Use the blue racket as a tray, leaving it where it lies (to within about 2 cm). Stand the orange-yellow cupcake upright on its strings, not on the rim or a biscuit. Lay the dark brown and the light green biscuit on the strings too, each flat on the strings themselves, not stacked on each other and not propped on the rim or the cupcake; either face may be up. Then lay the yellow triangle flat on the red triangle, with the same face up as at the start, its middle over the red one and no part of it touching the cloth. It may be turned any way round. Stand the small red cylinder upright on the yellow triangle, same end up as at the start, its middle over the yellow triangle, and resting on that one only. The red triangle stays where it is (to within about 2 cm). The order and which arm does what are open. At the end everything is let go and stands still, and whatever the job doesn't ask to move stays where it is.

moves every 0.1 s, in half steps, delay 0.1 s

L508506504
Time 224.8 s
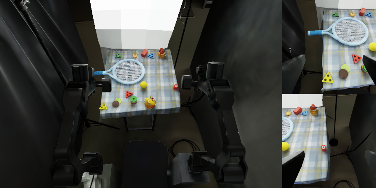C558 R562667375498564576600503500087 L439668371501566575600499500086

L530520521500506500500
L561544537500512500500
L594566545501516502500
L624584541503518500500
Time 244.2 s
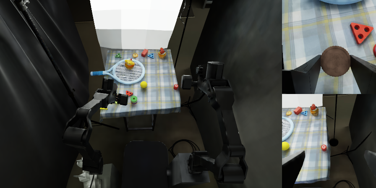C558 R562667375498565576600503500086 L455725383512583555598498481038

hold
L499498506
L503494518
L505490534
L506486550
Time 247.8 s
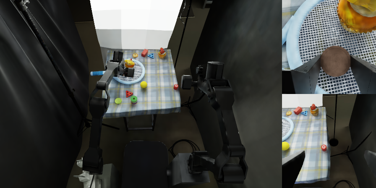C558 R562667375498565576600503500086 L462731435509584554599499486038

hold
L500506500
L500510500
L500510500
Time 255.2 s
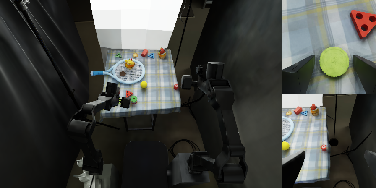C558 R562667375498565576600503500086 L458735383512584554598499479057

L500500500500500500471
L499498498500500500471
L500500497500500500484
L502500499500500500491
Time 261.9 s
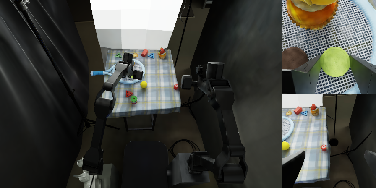C558 R562667375498565576600503500086 L477732433514584552597499476038

hold
hold
L500500500502500499520
L500500500502500499520
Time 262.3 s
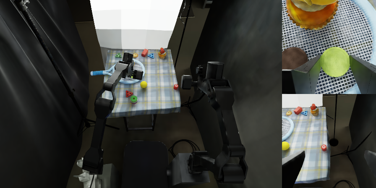C558 R562667375498565576600503500086 L477732433514584552597498476040

L500500500500500500514
hold
hold
hold
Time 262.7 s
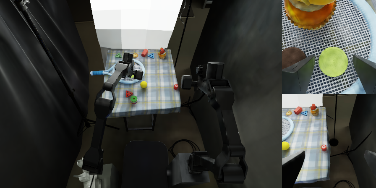C558 R562667375498565576600503500086 L478732433515584552597498475057

hold
L500484500
L499468498
L485452479494512505500
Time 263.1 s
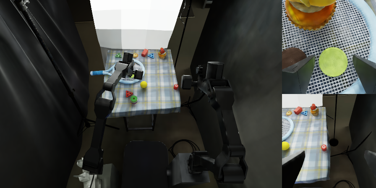C558 R562667375498565576600503500086 L478730433515584552597498475057

L475442459487524507500
L481462470491518504500
L496484491498506501500
hold
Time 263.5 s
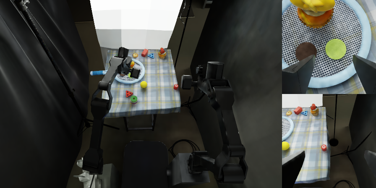C558 R562667375498565576600503500086 L474721428518587545594499465057

hold
hold
hold
L496500498
L486500491498502501500
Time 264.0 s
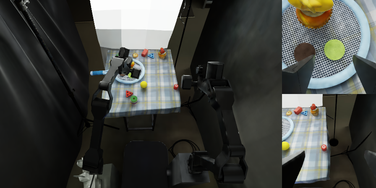C558 R562667375498565576600503500086 L474722428518587545594499465057

L469500481497504502500
L456498470495506504500
L445502458494508505500
L437502447495510506500
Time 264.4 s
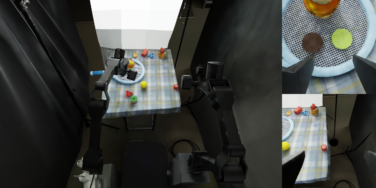C558 R562667375498565576600503500086 L467722423517589542593500463057

L430502434494510505500
L429506423494512505500
L432510413492512503500
L436516405492512503500
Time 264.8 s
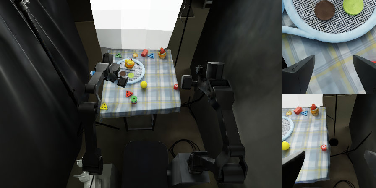C558 R562667375498565576600503500086 L453722409518591537590500456057

L443516401494512502500
L449518399494512502500
L458520402496512501500
L468520407496510501500
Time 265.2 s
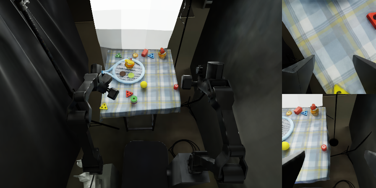C558 R562667375498565576600503500086 L442725389520593531586499449057

L476520416494510499500
L484516430497508500500
L490514448499506498500
L492508469
